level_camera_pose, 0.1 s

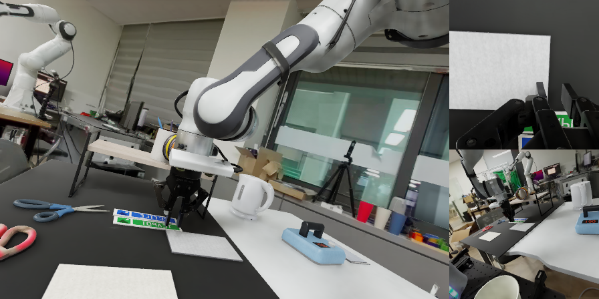R -65 204 536, 5 100 4, -93 6 -37, 25. Camera 264, 0 0 100, 95 -30 0
R484551384505600504407506463025

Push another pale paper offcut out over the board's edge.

R485551384507600502407507463025
